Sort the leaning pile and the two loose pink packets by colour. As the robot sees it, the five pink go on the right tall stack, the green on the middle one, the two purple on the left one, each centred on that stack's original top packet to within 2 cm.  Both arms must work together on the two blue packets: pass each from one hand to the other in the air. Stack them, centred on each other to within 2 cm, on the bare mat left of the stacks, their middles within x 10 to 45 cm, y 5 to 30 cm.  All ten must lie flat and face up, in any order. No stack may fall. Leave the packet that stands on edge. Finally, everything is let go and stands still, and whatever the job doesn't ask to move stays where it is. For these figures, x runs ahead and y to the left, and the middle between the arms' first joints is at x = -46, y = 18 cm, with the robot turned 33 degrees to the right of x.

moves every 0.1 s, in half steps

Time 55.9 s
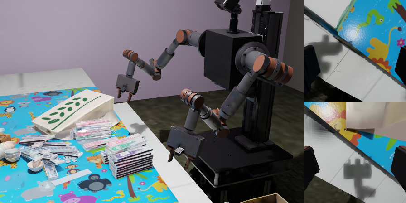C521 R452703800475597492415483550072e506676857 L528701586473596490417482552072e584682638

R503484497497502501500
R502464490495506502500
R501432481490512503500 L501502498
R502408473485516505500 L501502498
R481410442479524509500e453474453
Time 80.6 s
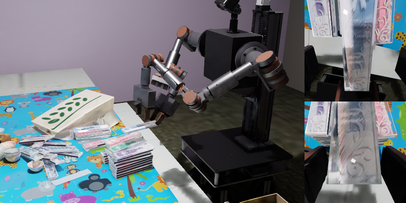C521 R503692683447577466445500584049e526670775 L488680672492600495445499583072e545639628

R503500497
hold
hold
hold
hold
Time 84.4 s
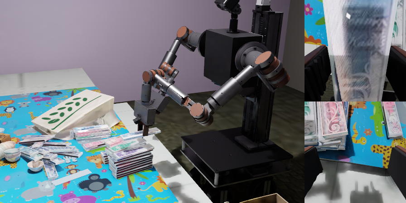C521 R487695705444577471453499588065e514675792 L488695649491600496453499588050e552648609

R383514568500512500500 L500506368500512500500
R381514567502512501500 L500506368498512499500e536508421
R379512568502512501500 L500516368498510499500e539510429
R383512570500514500500 L500524372500510500500
R381512569500514500500e474498554 L503558388500508500500
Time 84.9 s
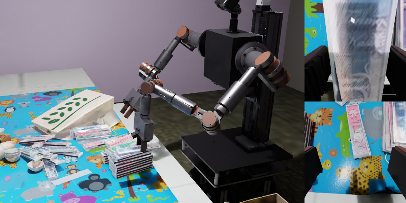C521 R456698722440577477463500593065e502674809 L488700615490599497464499593050e562650589

R381514569502512501500e476496547 L501588406500506500500
R386514565500512500500 L505606434
R391512564500512500500 L505612459499502497500
R408508553500510500500 L506598472e522540517
R426506543500508500500 L505578481500502500500e516534519
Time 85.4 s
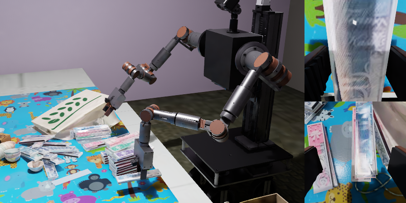C521 R428701738439577483472500596065e496672819 L488726601491600497467500594050e569657585

R448506530 L502556490
R467504520500504500500 L505536491
R483502511 L501516496
R497500503 L501504498
hold
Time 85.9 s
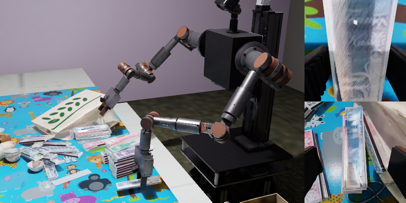C521 R422702741438577484475500597065e495671821 L488732600491600497468500595050e571660586

hold
R504514501 L500514500
R508528501 L500526500
R518558504501498498500 L502530501
R523580506 L501528503
R521580508502498501500 L500516500500502500514
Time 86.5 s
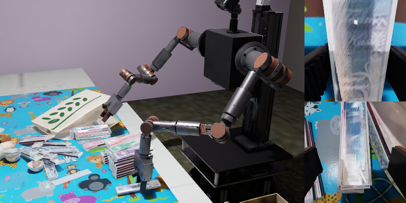C521 R425714742438577483473500596065e499675824 L488738600490599498467499595054e571661587

R515572506 L500504500500502500511
R509554503 L500486500
R504536501 L500470500
R502516501501500498474 L500444500500500500511
R502504501499500497474 L500426500500500500511
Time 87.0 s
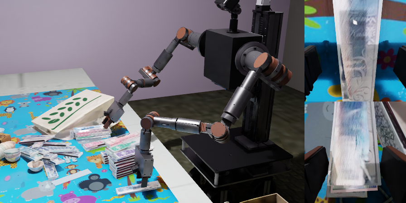C521 R427724742438577483473499596049e503678825 L488732600491600497469500595069e571660586

R501486498498500499490 L496424499
R501470498500500500491 L496434499e492488499
R501454492499500502491 L498450499e495494502
R501444485 L498468499
R503454486 L498484499
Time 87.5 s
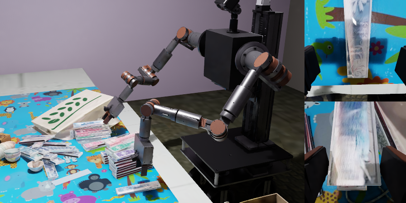C521 R427716741438577484474499596049e501676824 L488717600491600497468500595072e569656584

R503468486e501498481 L498496499
R501486492e505502487
R501498496
hold
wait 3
R512492492500498500490 L501486509
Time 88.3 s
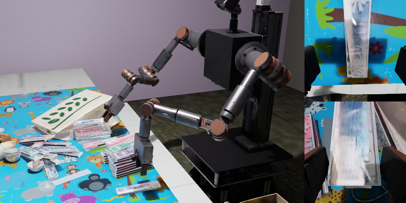C521 R428712739438577483473500596049e501676820 L488716600490600497468500595072e568656585

R526486482500496500490 L501472520500498500500
R551474459500494500490 L498442535500496500500
R570462445500492500490 L498422546500494500500
R586450429500488500490 L495402560499494502500
R594448426500488500490 L497394565500494500500
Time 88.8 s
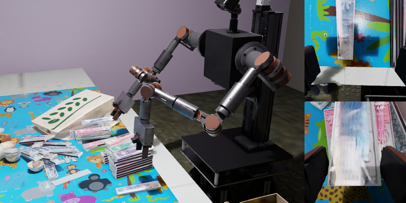C521 R445703726440577479466499594049e504676812 L489697611492600496463500593072e562651590

R599448422498488499490 L494398579501494503500
R600448420498488499490 L495402588501492503500e453476570
R603460419498488499490e543498424 L497422601502492501500e454482585
R603468417497488501490e551500425 L494438619502490501500
R610480415500486500490 L496460626500490500500
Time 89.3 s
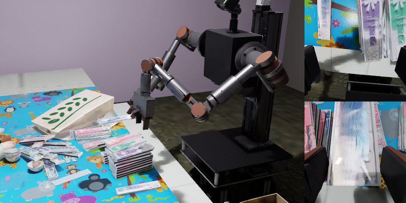C521 R472692705443577472456500590049e513675793 L488675638491600496454499589072e551645608

R609490419500486500490 L497482629499490502500
R604496421498488499490 L498494625499490502500
R601498422500488500490 L500500621500490500500
R586498436500490500490 L501512596501492498500
R571498445500492500490 L500524575500494500500e495490537
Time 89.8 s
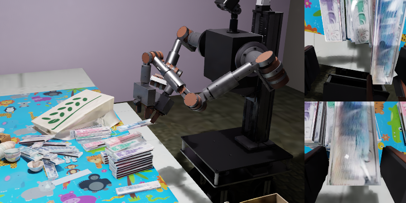C521 R497692687446577467447499585049e525672778 L488676667492600495446499584072e546642629

R548498462500494500490e503480474 L500526545e497494509
R532498478e488482485 L501524520
R512496490 L501514509
R503500497 L501504503
hold
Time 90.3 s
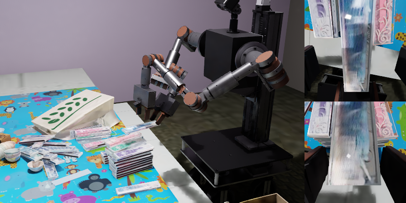C521 R503692682446577465445499584049e525669775 L488680672492600495445500584072e546642631

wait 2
L500516500
L502532501
L504552500
L504564501e511524481
L504554500e508514479
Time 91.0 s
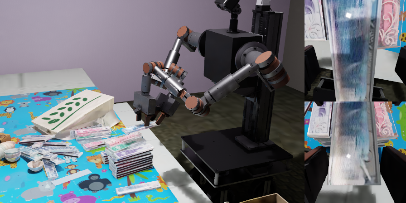C521 R503692682446577466445499584049e525669775 L488691673491599495445499584072e548646629

L501536496
L501516498500500500471
L502504501500502500471
L500500500500500500490
L500500500500500500494
